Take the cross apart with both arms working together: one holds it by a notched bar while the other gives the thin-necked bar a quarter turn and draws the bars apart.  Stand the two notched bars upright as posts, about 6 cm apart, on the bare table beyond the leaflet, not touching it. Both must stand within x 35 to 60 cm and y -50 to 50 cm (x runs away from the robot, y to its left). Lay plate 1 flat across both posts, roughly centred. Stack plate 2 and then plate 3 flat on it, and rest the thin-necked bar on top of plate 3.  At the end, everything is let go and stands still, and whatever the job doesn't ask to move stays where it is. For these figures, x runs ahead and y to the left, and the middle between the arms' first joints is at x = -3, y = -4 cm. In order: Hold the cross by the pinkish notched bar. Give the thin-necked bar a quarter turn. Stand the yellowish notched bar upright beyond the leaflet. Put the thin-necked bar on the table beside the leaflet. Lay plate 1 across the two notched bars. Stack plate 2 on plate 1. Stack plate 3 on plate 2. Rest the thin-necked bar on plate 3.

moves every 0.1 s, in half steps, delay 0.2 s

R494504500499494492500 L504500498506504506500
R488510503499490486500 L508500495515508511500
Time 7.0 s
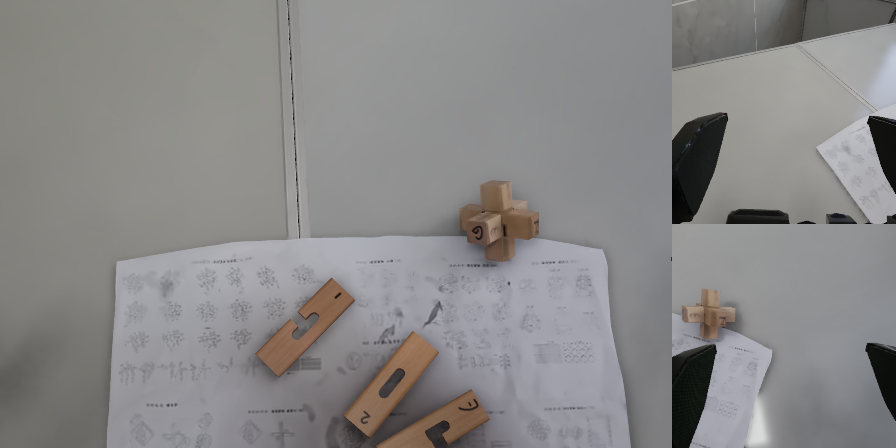C571 R571638292473561574595506530082e570629227 L437636285547525585588495453082e441647221

R478514506500482474493 L513500493523514518500
R474516506499476466493 L515498491530516524500e515502467
R472520506499474462491e509490489 L519498490534520525500e511500463
R475520508499474462495e511488491 L523494490536522525500
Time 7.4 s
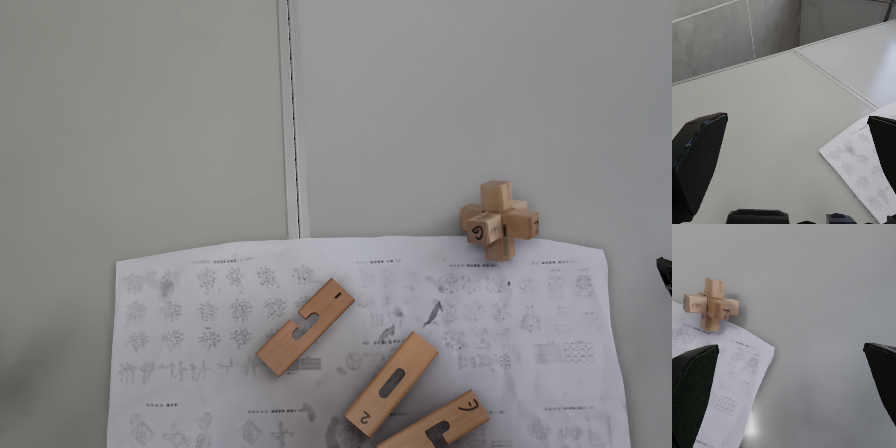C571 R568640292472564571593499538077e570629227 L438636284549521584586504449082e444649220

R469518508499472464493 L523492492538522523500
R467520509499472466495 L523494490536520525500
R468520506499474464492 L523496488536522525500e501496484
R473518508501474462495 L523496488536522525500e493494483
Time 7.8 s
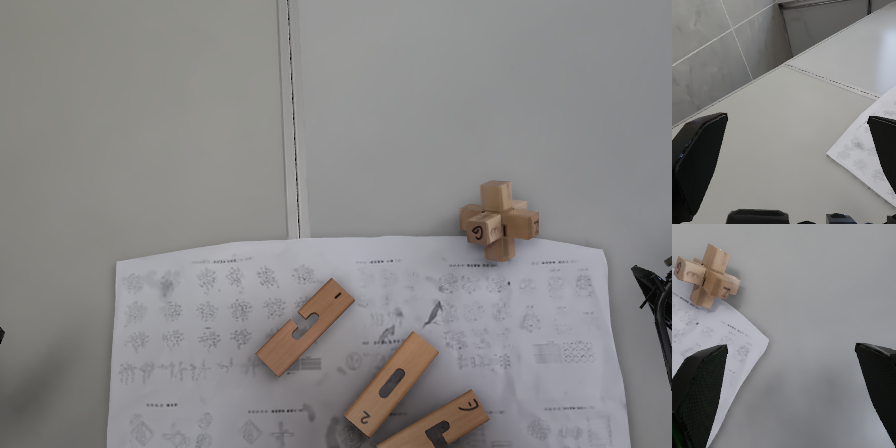C571 R563644293476571566583480552068e571628226 L442637282557513581577527442082e446649215

R475516510501474460493 L527496486536526519500
R475516510501474462495 L531494486535528515500
R475516510501474462492 L536498479529532508500
R475516508503474462495 L540500477522536500500e484492495
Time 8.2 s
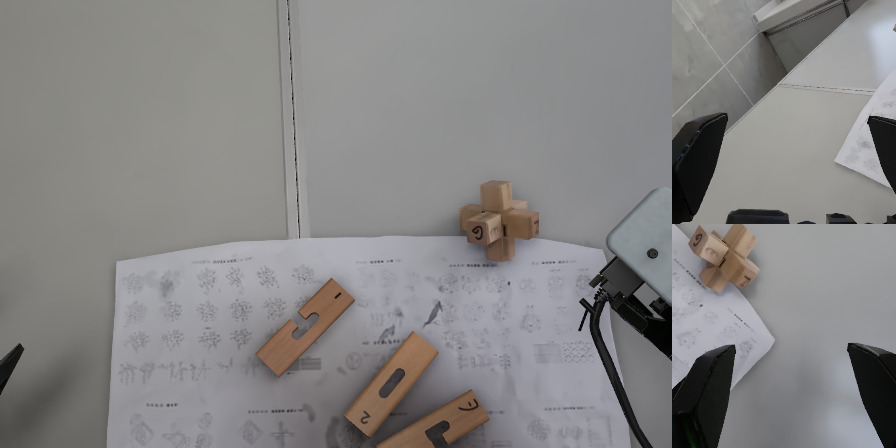C571 R558648294481577561567465565059e572626227 L446637280567506574563548439082e446649214

R475516510503474462493 L540498477507536485500e475486486
R475516510501474462495 L538498477494534476500
R477516510501476462494 L533494481486528469500
R477518508501476462500 L527496484479524467500
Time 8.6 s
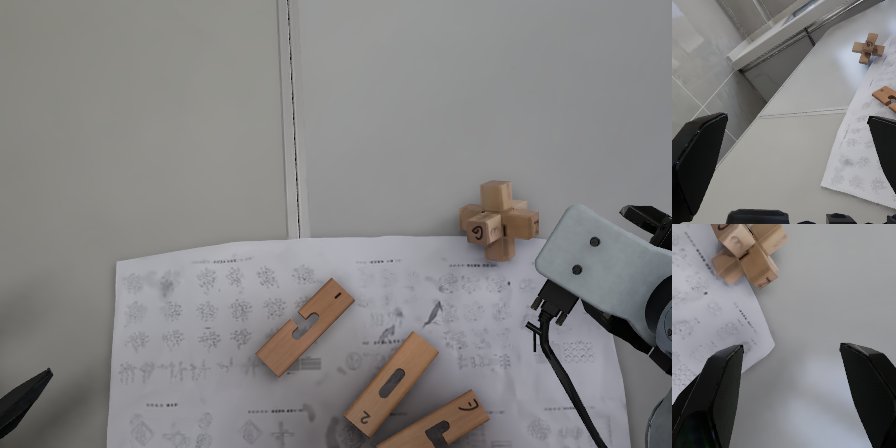C571 R554652294487580559550454574052e573624229 L452638277579500561551555434082e444648214

R477518508501476462500 L523498486477522468500e475482482
R479518510503476462500 L523498486475522468500e470478480
R481516510501478466500 L519496488475520468500
R485514507502480470500 L517494491480516469500
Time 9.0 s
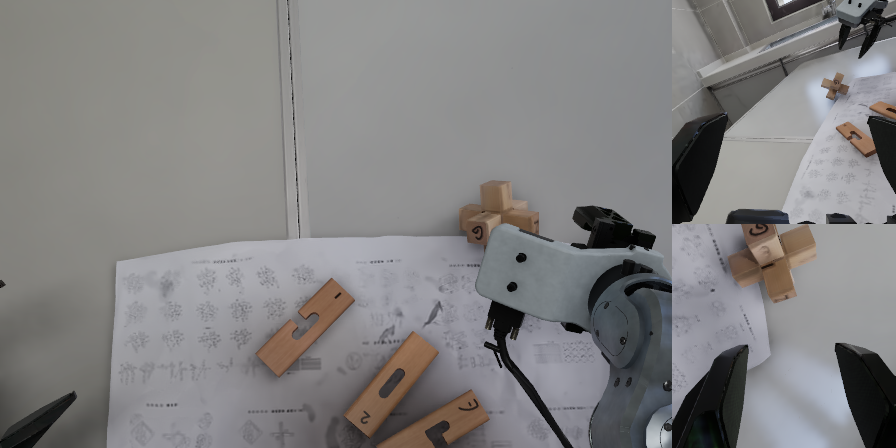C571 R548656296496582556523446581046e572622235 L457638273588491547547536419082e442646212

R488510507502484476500 L512496493484512477500
R494506506503490484500 L508498493491508487500e479482492
R495502508503494488500 L506496496491506489500e473478490
R493500511503492488500 L506496496493506488500
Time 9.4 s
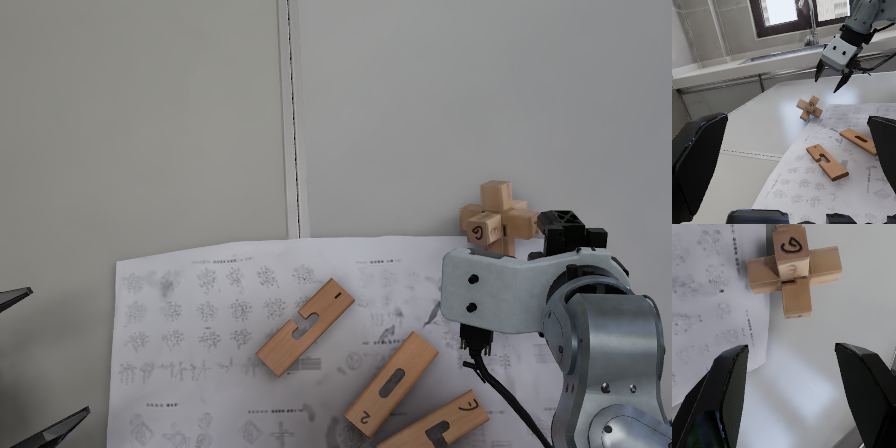C571 R545659296503583555504444583046e571621239 L460637272590483540543519412082e439644211

R491498511505492486500 L506494498493506485500
R491500511505490484500 L504496496491506487500
R491500511505490484500 L504496496491508487500e482484497
R497498508505494490500 L504494496493504490500e478482498
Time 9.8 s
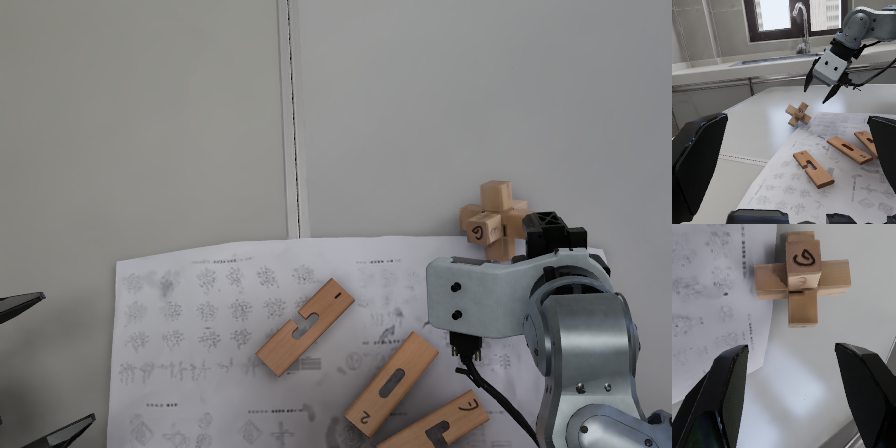C571 R543660296506583555495445583046e570621241 L462637271590479538541511409082e436642210

R499494508504498496500 L500496498498500494500
R499492508 L498494500
R499492508 L498494502
R499490508 L496494502
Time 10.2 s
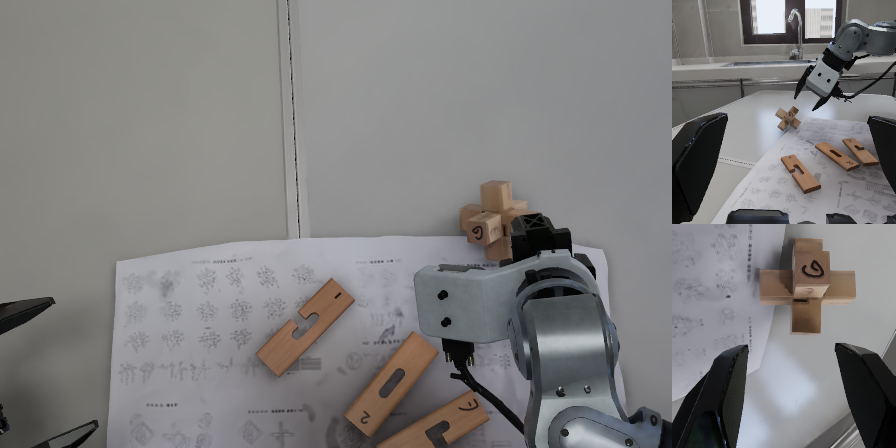C571 R543661296508583555489446583046e569621242 L462638270590477536538505408082e434640209

R501490510 L496494502
R501490508 L496494500
R500494506 L498496500
R500494504
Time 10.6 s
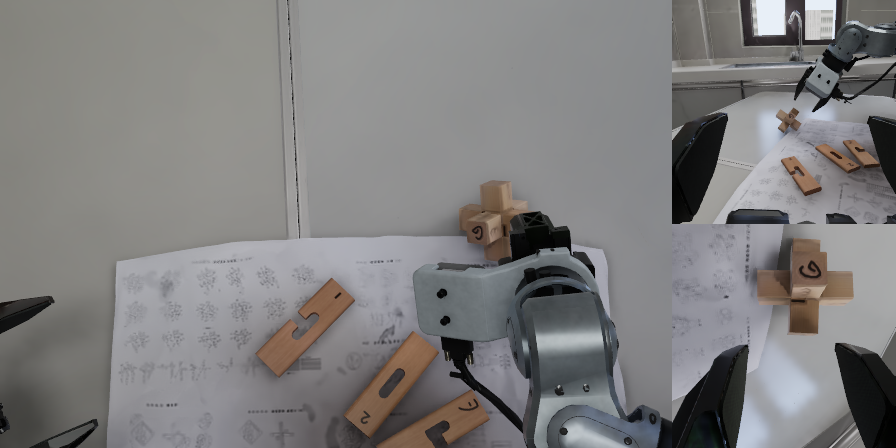C571 R542661297508583556489445583046e569621242 L462637270590476536538505408082e434640209

R500496502
R500498502
hold
hold
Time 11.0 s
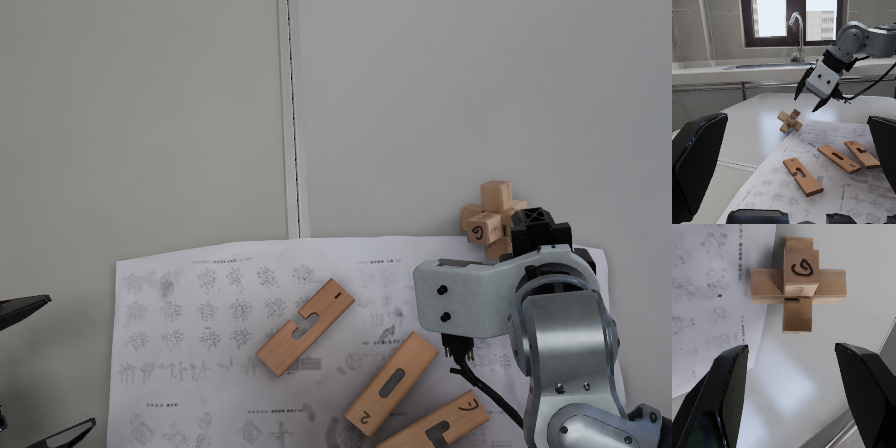C571 R542660297508582557489444582046e568621243 L462637270590476536539506408082e434640209

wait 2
R502522520502506500489
R501542540504510500489
R505548540504510500494
R510542527
R509528513
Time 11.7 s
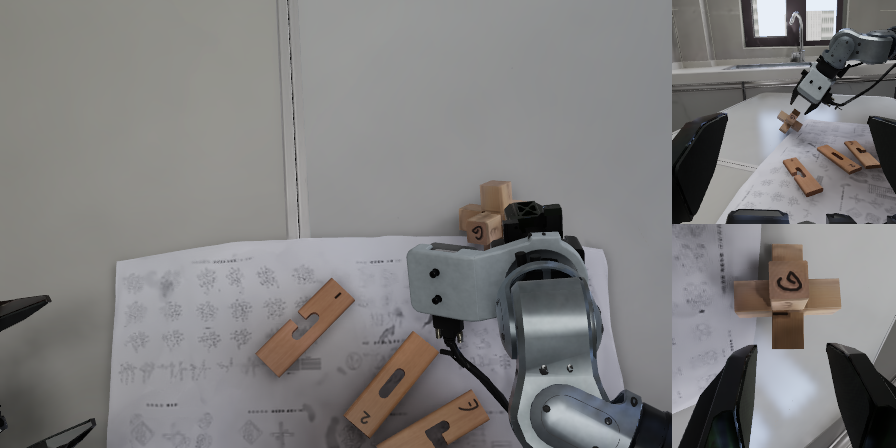C571 R542664302510580559492442581036e566623244 L462637270590476536539506408082e434640209

R502516506
R500510500
R498508496
R498506496496500500463
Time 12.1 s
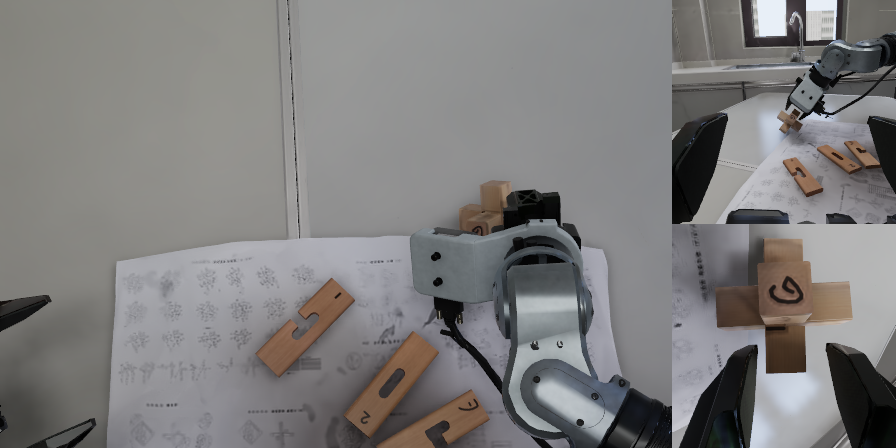C571 R543668305512580559492441580036e564625245 L462637270590476536539506408082e434640209

R496506494496500500463
R496506494496500500478
R498506496498498502480
R498504496498498500480
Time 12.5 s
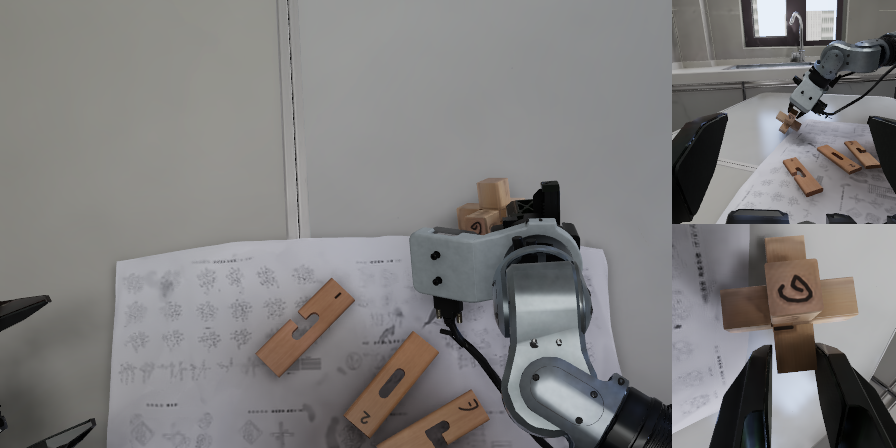C571 R543668305512580559493441581020e564625245 L462637270590476536539506408082e434640209

R498504496498498500480
R496474496
R492446495500498502490
R469436490513488509490
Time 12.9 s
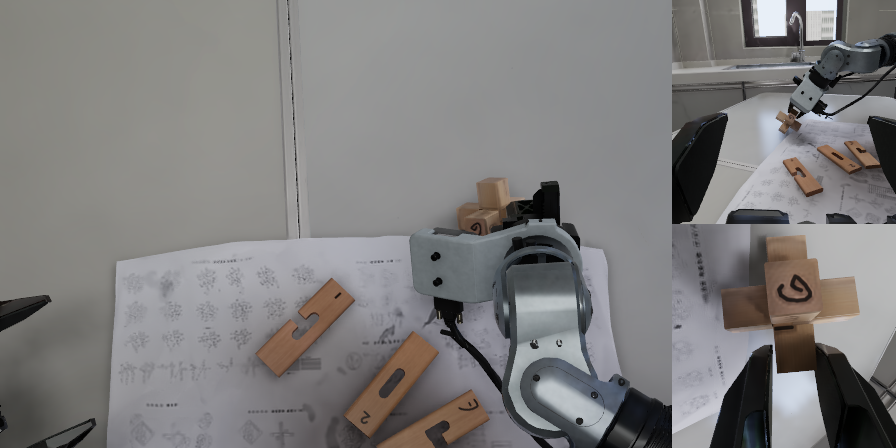C571 R543668305512580558492442581020e564625245 L462637270590476536539506408082e434640209

R447440486523478516490
R453456492523480514490
R449458492527478516490
R441462489529476518490
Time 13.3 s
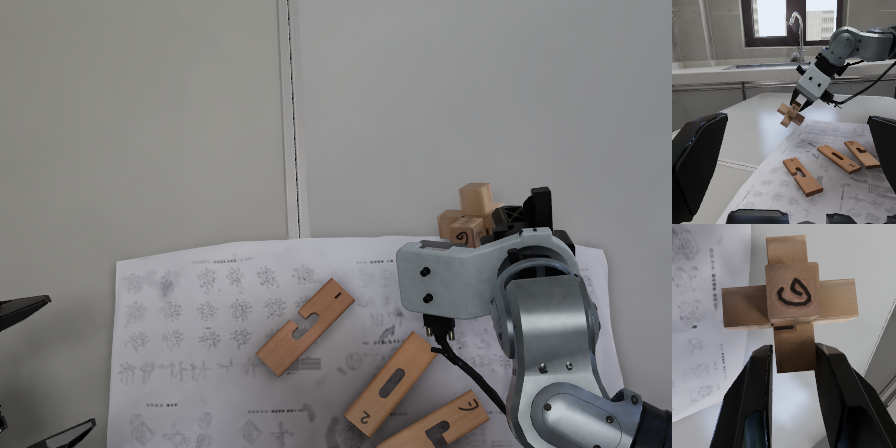C571 R537661301502579561490439579020e566623244 L462637270590476536539506408082e434640209

R426460482534470521490
R422456482536468521490
R422454480538468523490
R420454480538468523490
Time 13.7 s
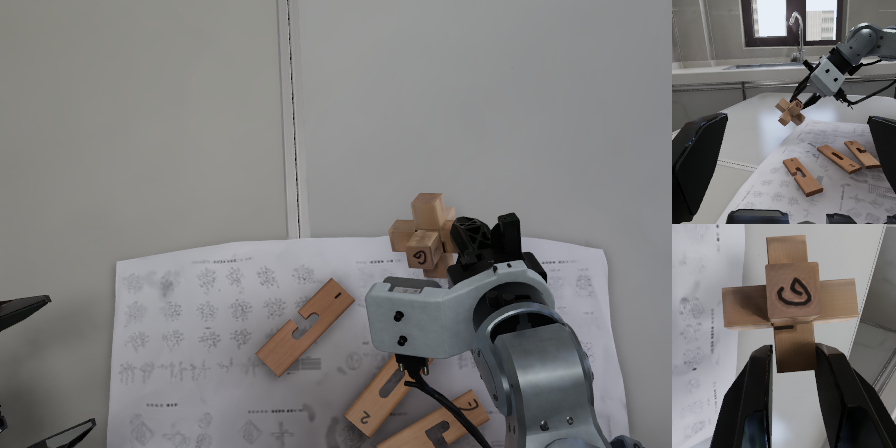C571 R527657298484569570487428568020e567626239 L462637270590476536539506408082e434640209

R420456478536468523490
R420458476534468521490
R420462472534466521490
R419462470534466523490
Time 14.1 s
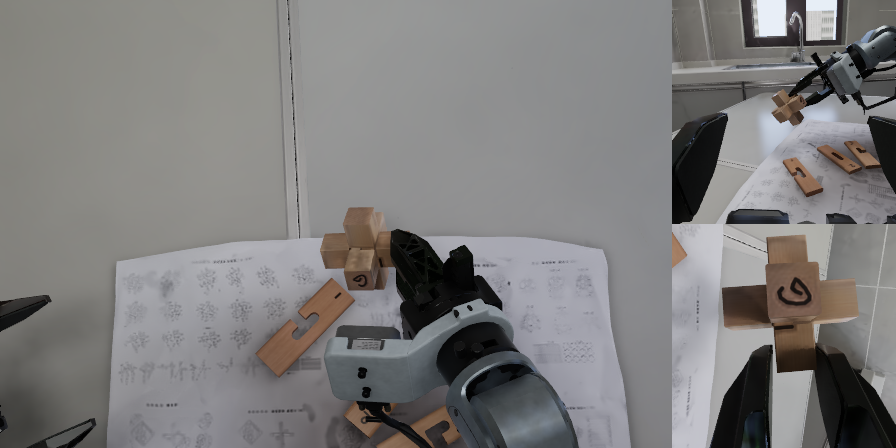C571 R514651294462551577487415551020e567629234 L462637270590476536539506408082e434640209

R419464468534466523490
R421468468532468524490
R423470466532468522490
R423472466530468522490
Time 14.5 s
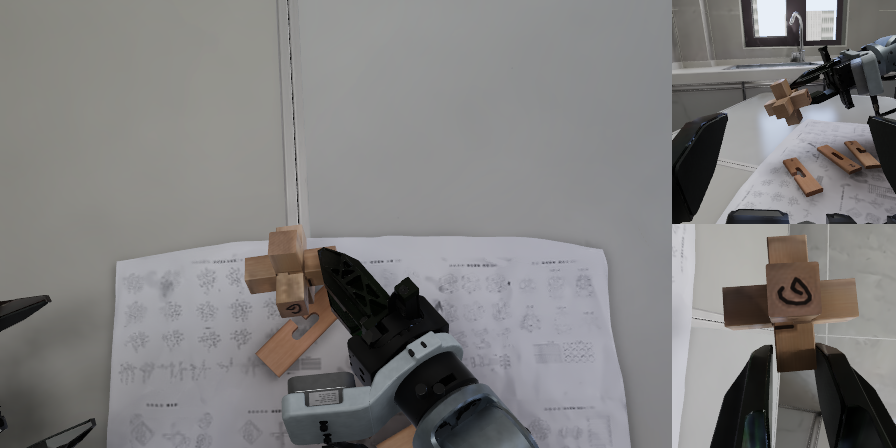C571 R500645290441530575492405532020e566632232 L462637270590476536539506408082e434640209

R427474468530470520490
R438476471525472518490
R450480474521478514490
R469486482513486509490
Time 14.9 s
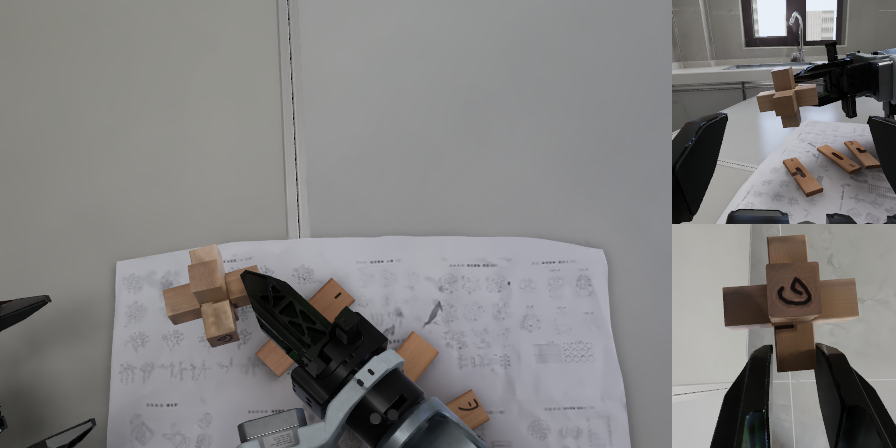C571 R487640285426509567501401515020e562635233 L462637270590476536539506408082e434640209

R475488484511488507490
R475488486511488507490
R475488484511488509490
R477488486511490509490e488510499
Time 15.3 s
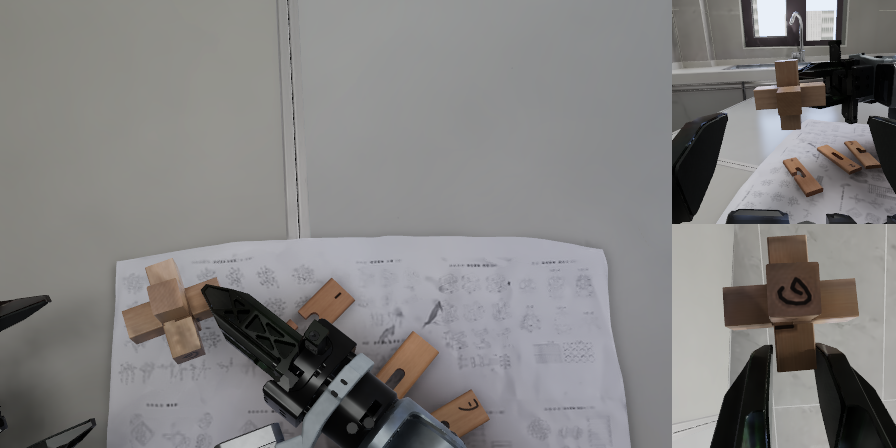C571 R482639283421501561504400508020e561636235 L462637270590476536539506408082e434640209

R481490487509492507490
R483490489508492505490
R483488489508492505490
R483488489509492507490
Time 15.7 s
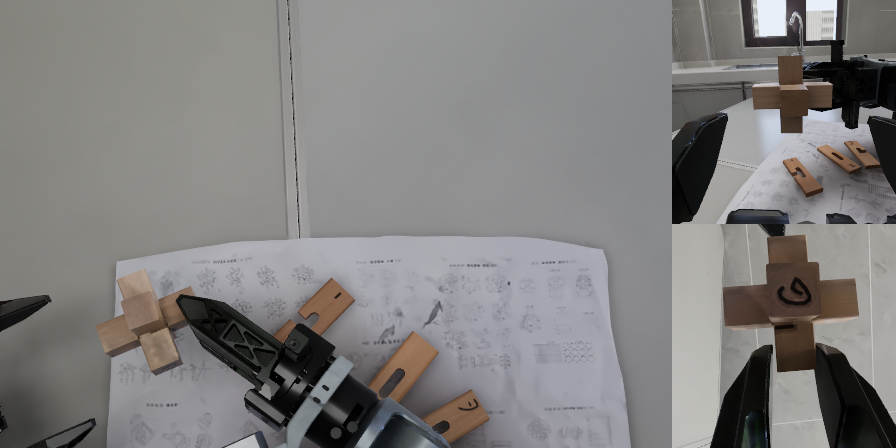C571 R478637281417495556508400503020e558637235 L462637270590476536539506408082e434640209

R487492491506494506490
R493494492504496504490
R495494492
R495494492
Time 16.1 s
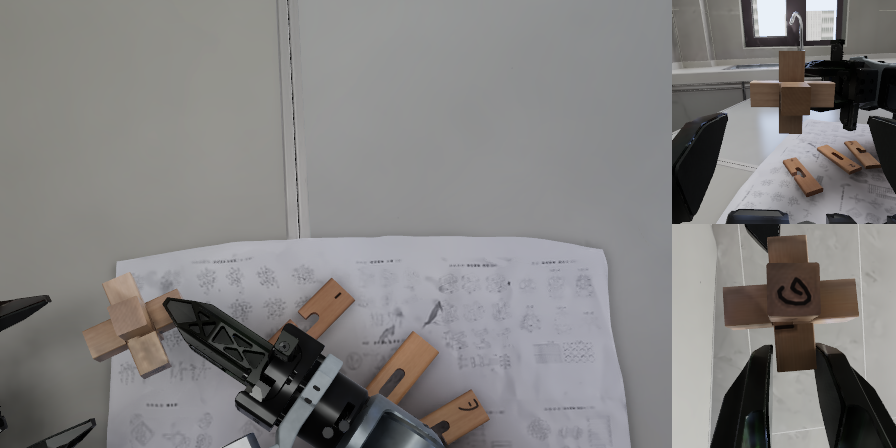C571 R476637280416492553510401500019e557638236 L462637270590476536539506408082e434640209

R496494494
R498494494
R498496496
R498496496
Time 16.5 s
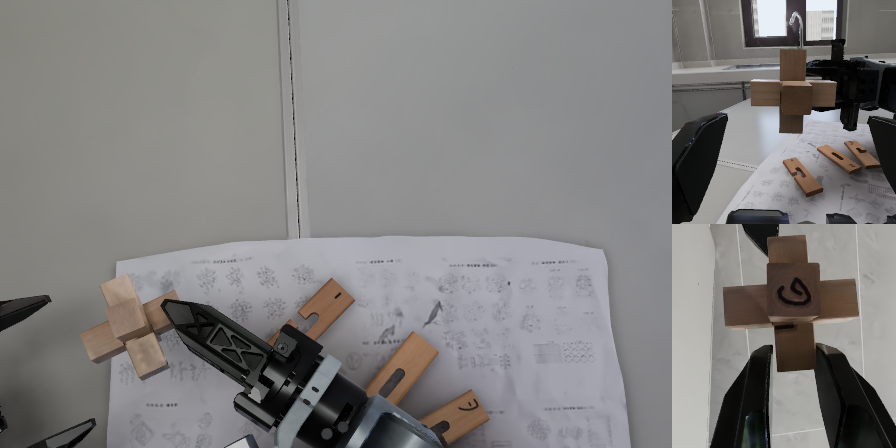C571 R476636280416491553511401500019e557638236 L462637270590476536539506408082e434640209

hold
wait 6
L523494510502498496500
L544490519503496492500
L554488520505498492500
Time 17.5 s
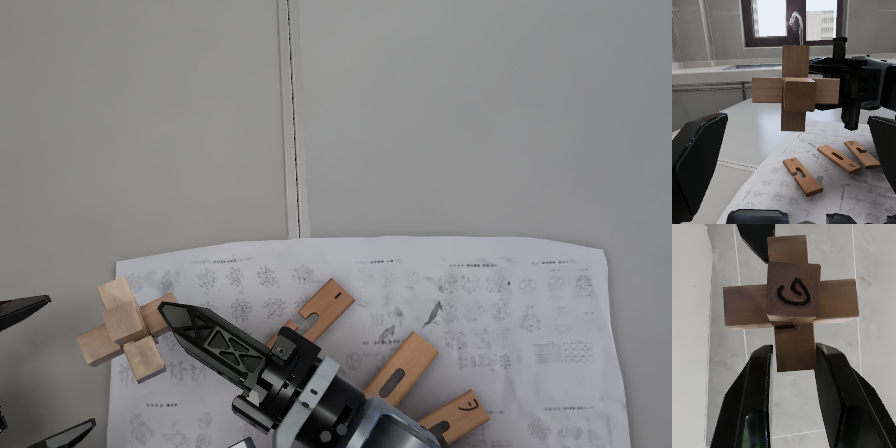C571 R475636279415490552511401499019e557638236 L462637270590476537539506408082e434640209

L543492515504500494500
L535494511
L531494512
L527494510
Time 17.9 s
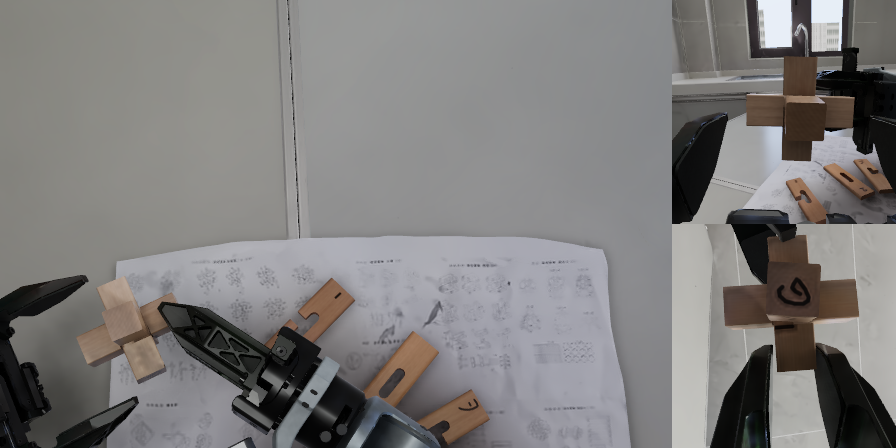C571 R475636279415490552511401499019e557638236 L469635274588471538542506409082e437642210

L519496507
L512496503
L508498501
L506498500
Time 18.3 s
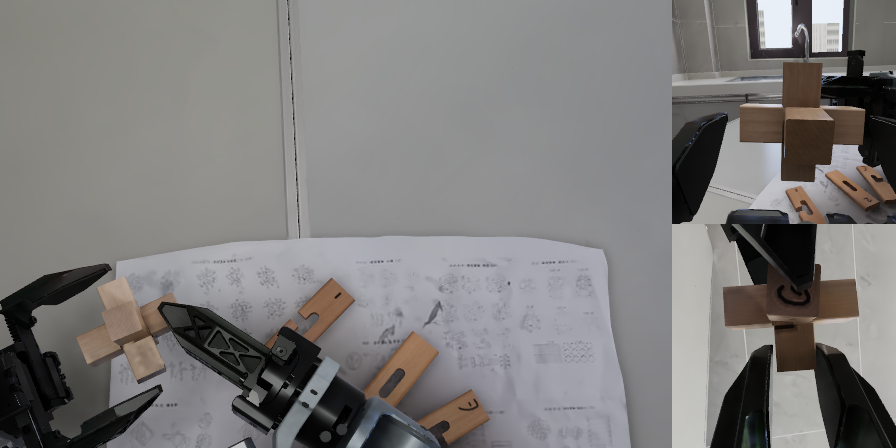C571 R475636279415490552511401499019e557638236 L473634275588471538542506409082e437643211

L504498500502500500460
L504498500502500500460
L504500500500500500460e494496500
L504500500500500500460e492494501
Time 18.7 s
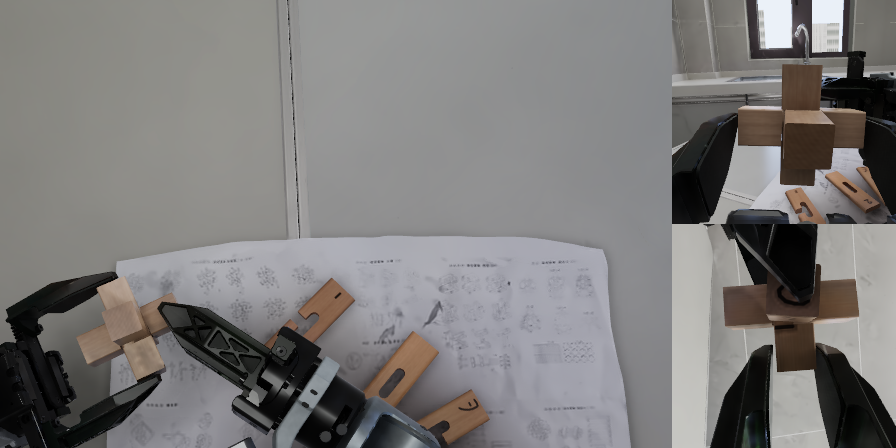C571 R475636279415490552511401499019e557638236 L473634275588471538542506409067e437643211

L502500500500500500460
L500498500500500498460
R500498498503500492490 L498502500493500513490
R500498498507500483490 L498504498486498527490
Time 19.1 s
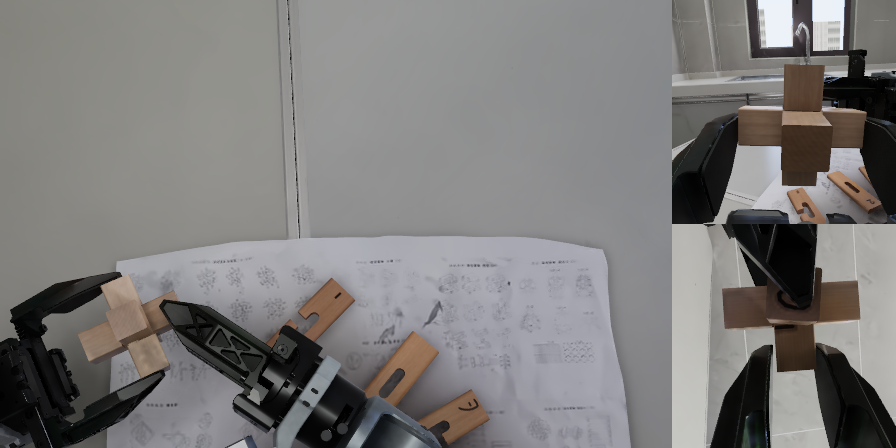C571 R475636280416490553511401499019e557638236 L474634276588471539542506409065e436642211

R500494498510502479490 L498504498481498538490
R500494500512502479490 L498506500481496542490
R500494500512502479490 L498506502483496541490
R500494500512502479490 L496506502483496541490
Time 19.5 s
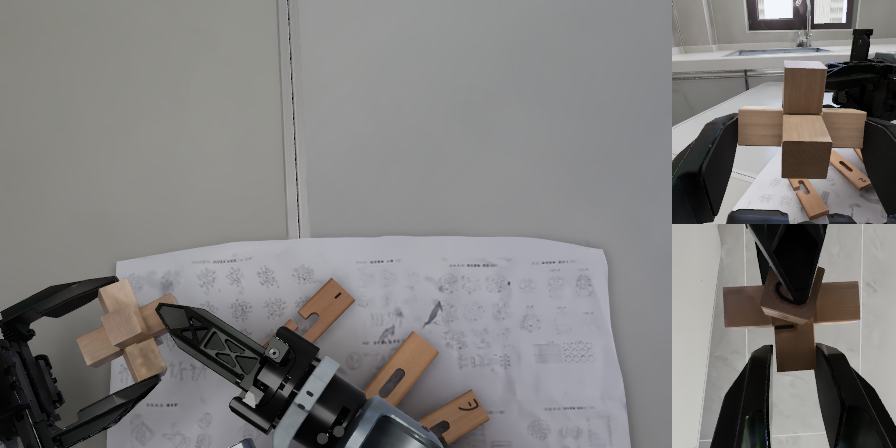C571 R475635279415495552504400497019e558637237 L473635275590485540541505409065e432638210

R500492500510502479490 L494504502483496543490
R498492498512502479490 L494504500481496544490
R498490498512502479490 L494502500481494542490
R500490500512502479490 L492504501481494542490
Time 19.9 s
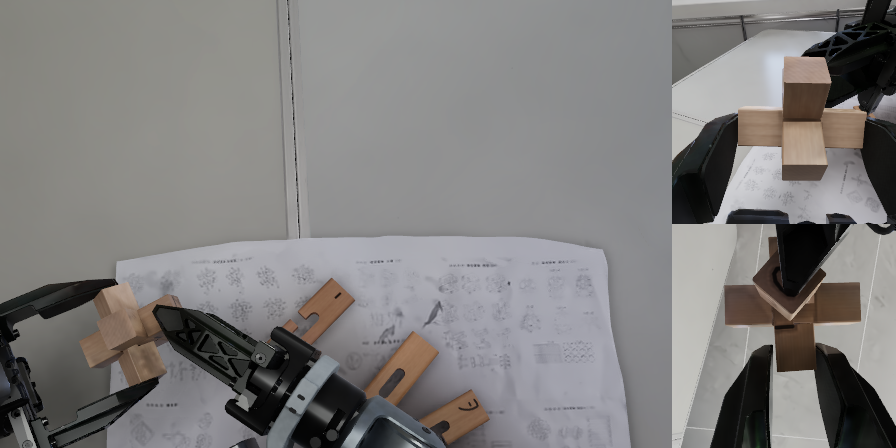C571 R475635279415504553489401490019e558635239 L473636275590517541541506409065e424627210

R500490500512502479490 L492502503483494541490
R500490500512502479490 L490502503483494541490
R500490500512502479490 L490502503481492542490
R500492500512502479490 L488502503481492542490
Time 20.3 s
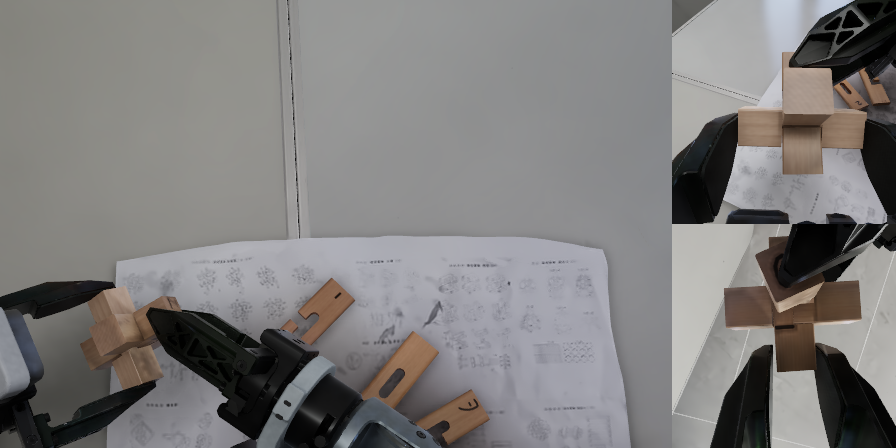C571 R475634279417512554475405484019e558634242 L472637274581544539541506409065e419617213

R500494502509502487490 L488500503488492527490
R500496504506502494490 L490500505495494510490
R502496506 L493496509
R502496506 L495498508
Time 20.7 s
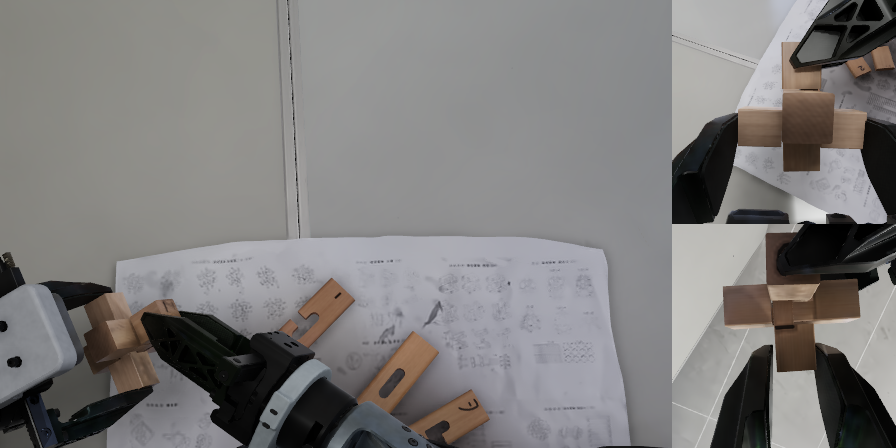C571 R475634278418518555465409478019e558632244 L472638273569563535541505409065e416609220

R502496506 L495498508
R502496506 L495498508
R502496506 L495496508
R502496506 L496498506
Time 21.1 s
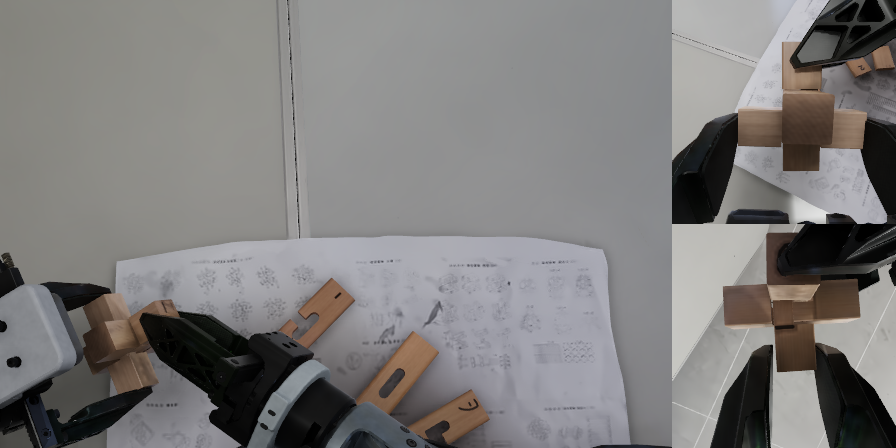C571 R475634278418519555465409478019e557632244 L472638273569563535542505409065e416609220

R502498504 L496500504
L496500504
L496500504
hold
L498500502500498502514
L498500500500498502511
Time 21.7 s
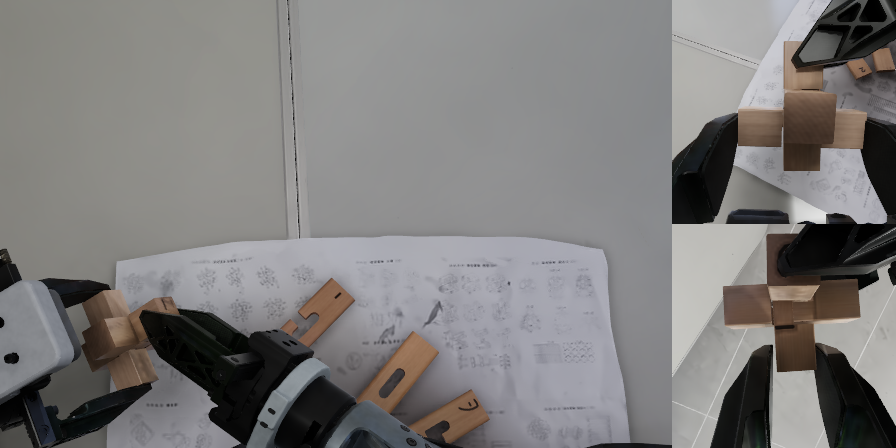C571 R475633279419518555465409478019e557632245 L472637274569563535542505409065e416608220

L498502500500498502509
L506498496
L506500496
L504500496
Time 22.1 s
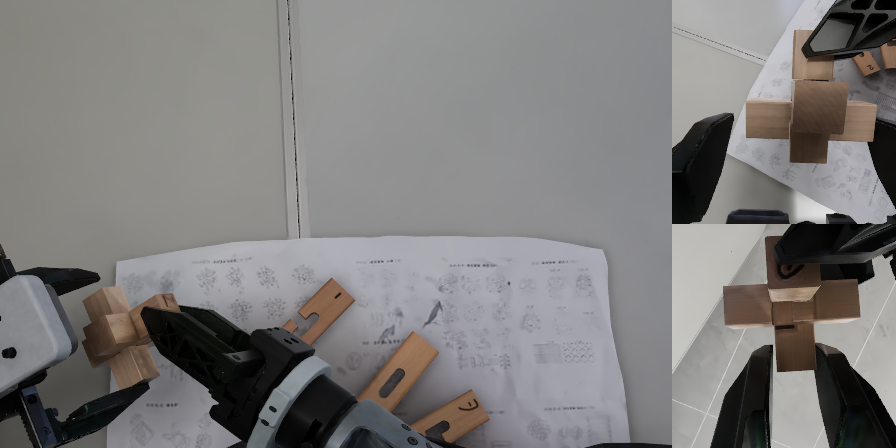C571 R475633279419518556465409478019e557632245 L470638275567564537544506410075e416609220

L504494496503504490500
L504490498507502483500
L502484502514502475500
L502482502518502471500
L500478502519502466500
L502478500517504467500
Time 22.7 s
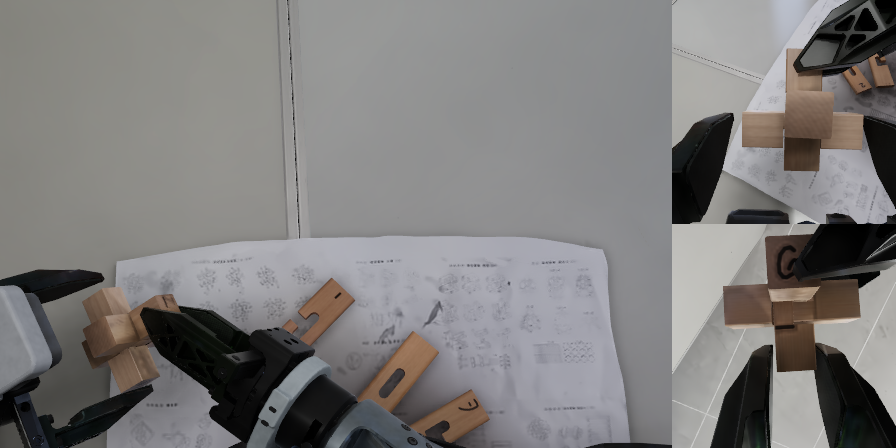C571 R475633279419518556465409478019e557632245 L472635274575552540543506410075e417613216

L502478500517504465500
L502480500519504464500
L502488498512502477460
L504496498505502492460
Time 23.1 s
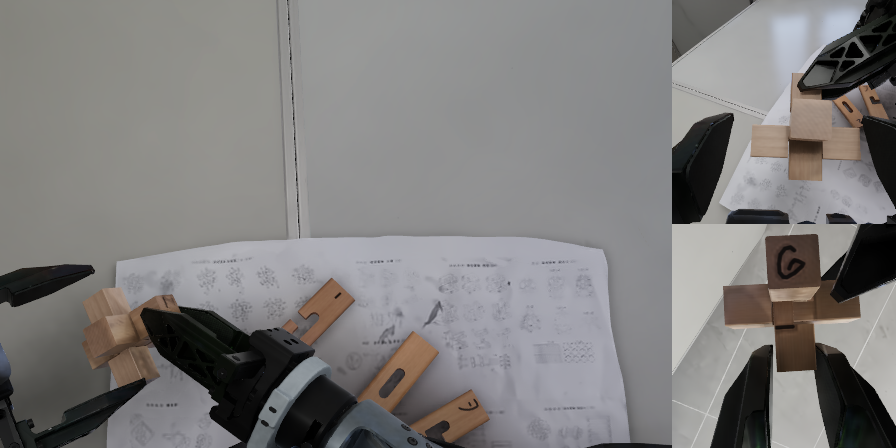C571 R475633279419518555465409478019e557632245 L471631275585530544545506411075e420621210

L504500498500502500460
L502502498500502500460
L502502498500502500471
L502500498500500500481
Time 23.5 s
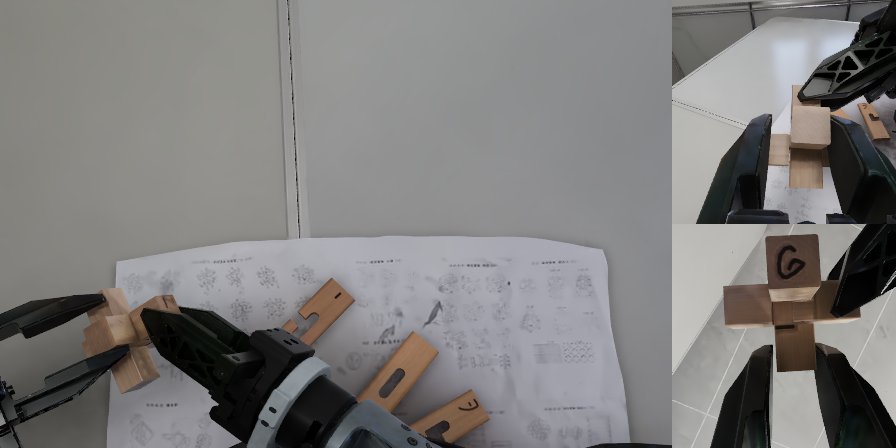C571 R475633279419518555465409478019e557632245 L471630275587522545544506411025e422624209

L502500500500500500481
L502500500500500500481
L495500510
L489500519
L483498535
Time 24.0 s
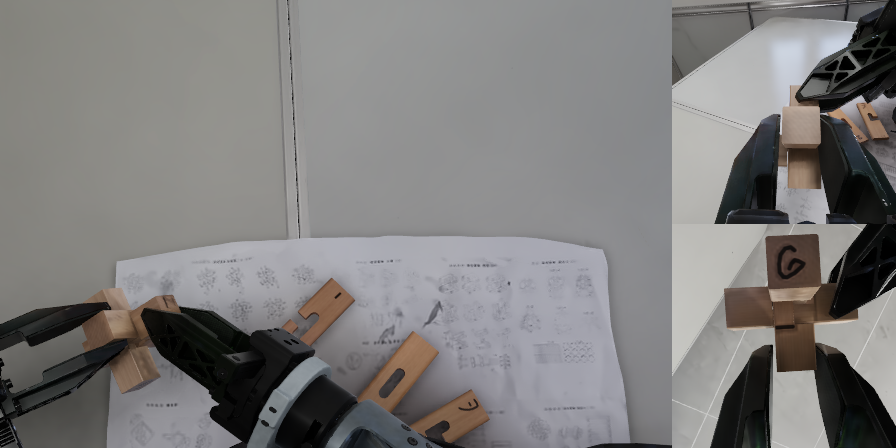C571 R475633279419518555465409478019e557632245 L472630275587522544544506410020e422624210

L477498542
L472498558
L469500571496496498490
L478502552
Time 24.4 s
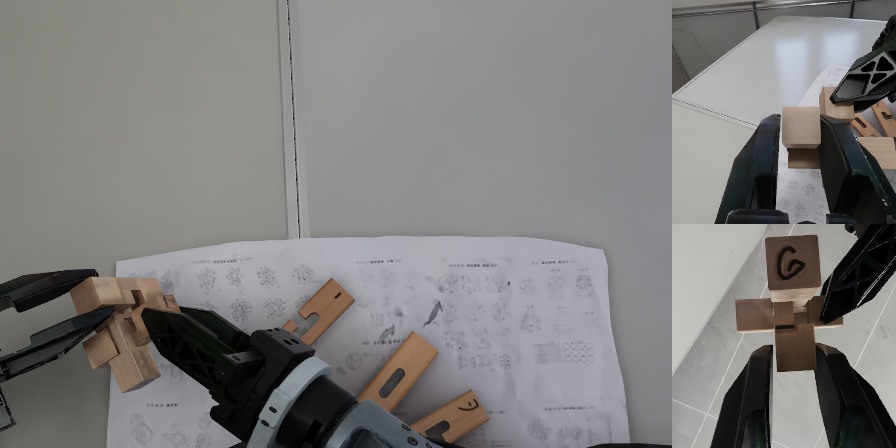C571 R475633279419518556465409478019e557632245 L469629281587523544544508410020e420623215

R510502499 L504518546490488503490
R518504499 L530528548486482505490
R526504498 L545534557485478509490
R516498497 L533528536488486505490
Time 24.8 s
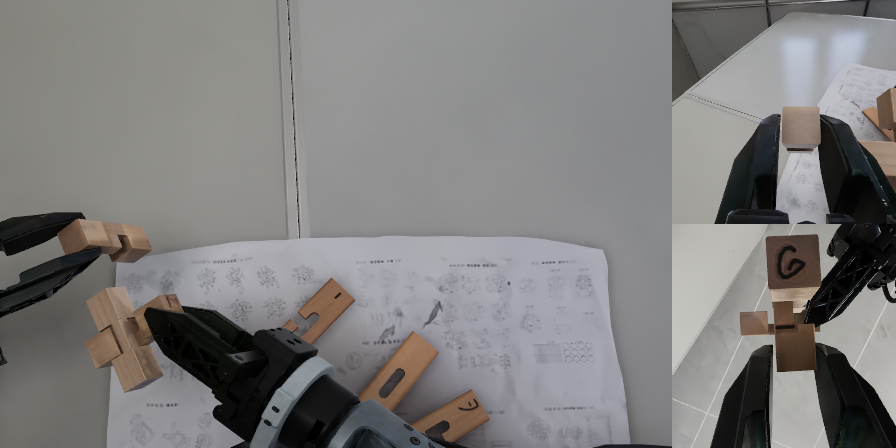C571 R476634279419518556464409477019e558632244 L467630291585525547547506412020e419623224

R522500498496500504490 L533532534486484505490
R532502496 L537534543487480507490
R544506497 L548536552485478509490
R526500496 L533534532487486507490
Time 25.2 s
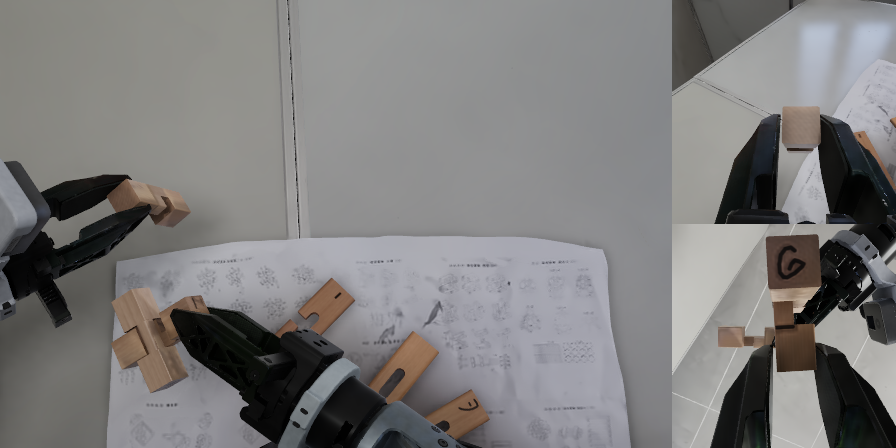C571 R481634279419518556464409477019e562630242 L473635300578531555557503418020e420623232

R526500496 L531540532485484507490
R532502496498500506490 L533540544485480509490
R544506497 L547536557485476511490
R526500496 L527534536487482509490
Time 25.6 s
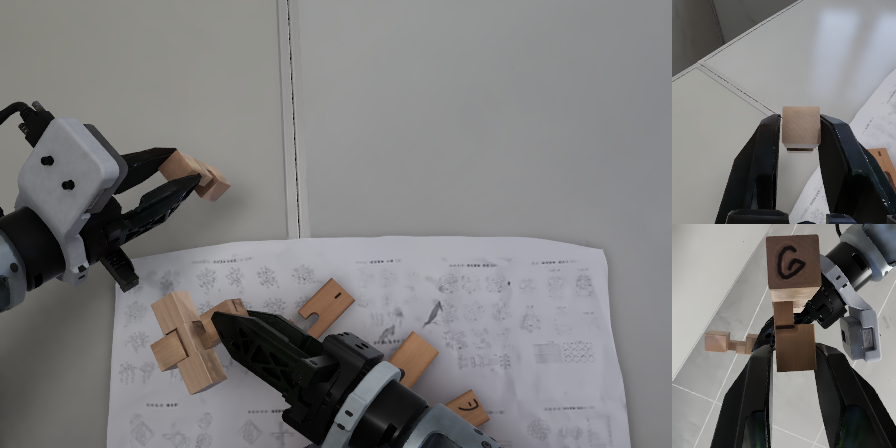C571 R487636279419518556465409478019e568626238 L481640307570538560565500424020e424626241

R526500498 L525536534487482511490
R532502498498500504490 L530534546487480511490
R544508499e523474466 L547532559487478511490
R528504498e514486475 L523528540491482511490
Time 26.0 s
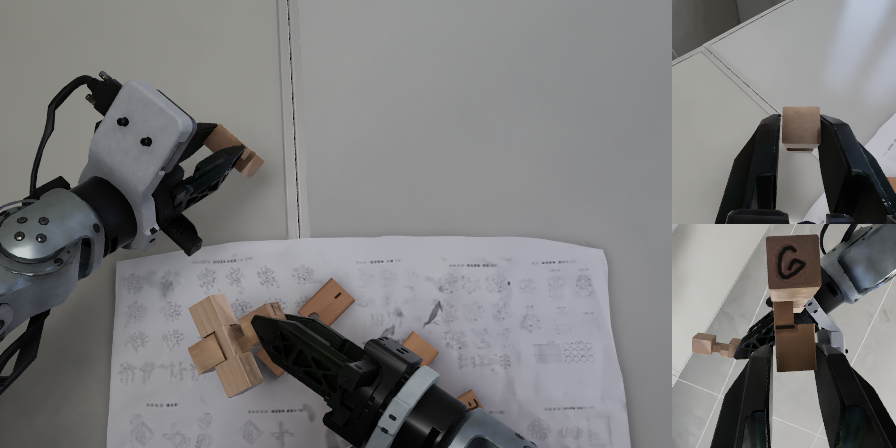C571 R493637278419516557466409478019e572622234 L488646315561547564573498432020e432630251

R528502500498502502490 L521528540491482511490
R536504501 L528526550491480511490
R548510500496504502490 L545526561489476511490
R532506502 L520522545493480511490
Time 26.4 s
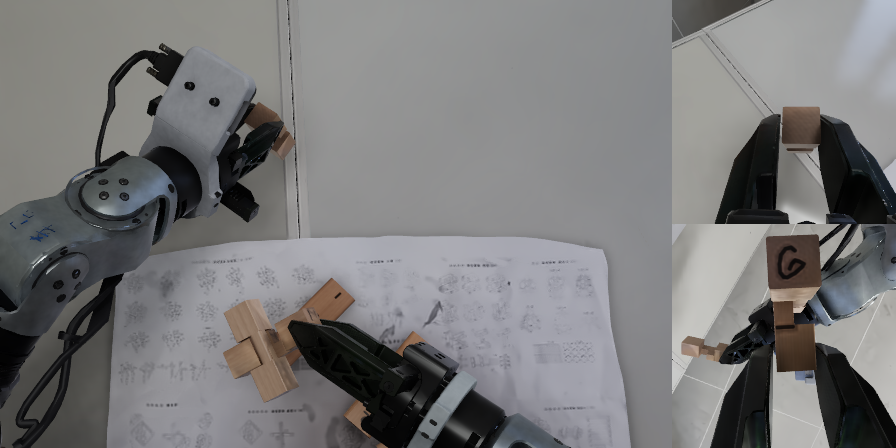C571 R498637278419516556467408478019e575619229 L493652321552554566580497440020e441632258

R532506504 L519522543493482511490
R534508501 L524518548495482510490
R538512501 L538514549495482508490
R530508502 L521514544497484510490
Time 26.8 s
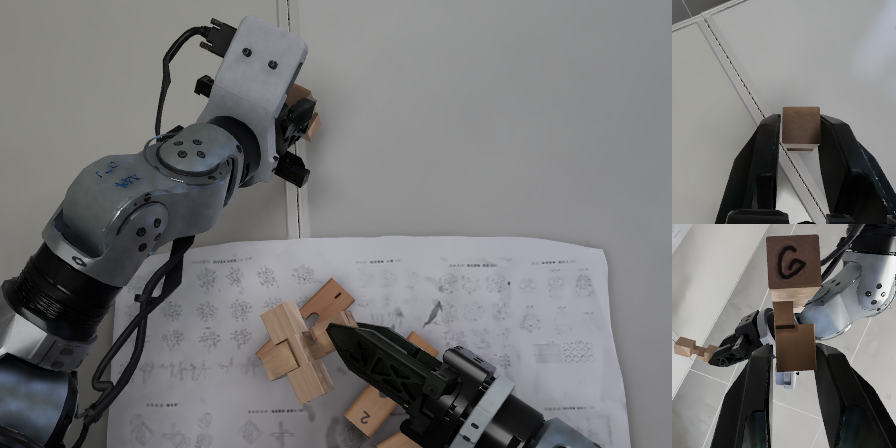C571 R505639277419515557468408479019e578614226 L500658329541562567587497450020e454630265

R524506504 L513508535499488508490
R526506504496504502490 L506496524502494506490
R528508504 L503490514
R528508502 L507482510506500502490
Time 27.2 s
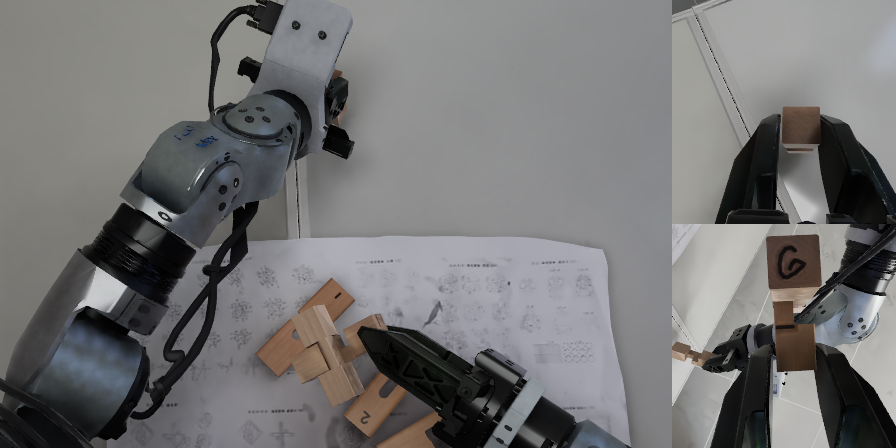C571 R509640277419515557468408479019e579610224 L505662335532567567591498458020e465626268

R524506502 L509478509506502500490
R522506502 L509478507506502500490
R520506504 L509476509506502500490
R522508504 L507482508506502500490
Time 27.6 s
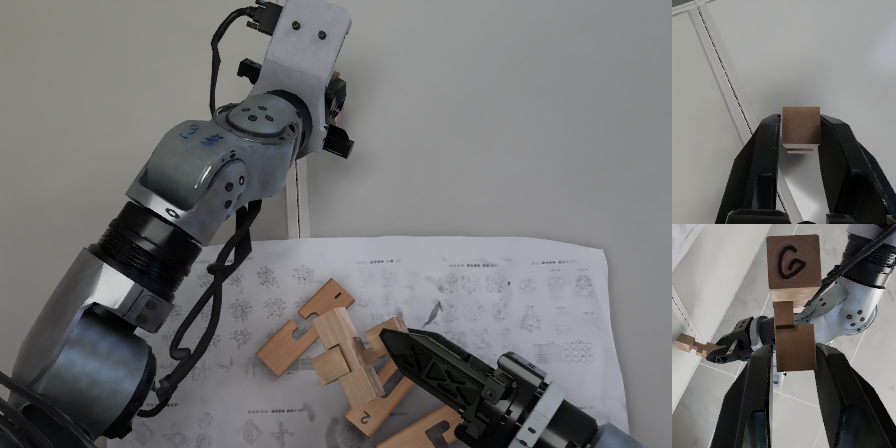C571 R513640277419515557469407480019e579608223 L504663335531568567591499459020e466626268

R522508504 L506488504
R518506505 L504496500
R512504505
R510504503
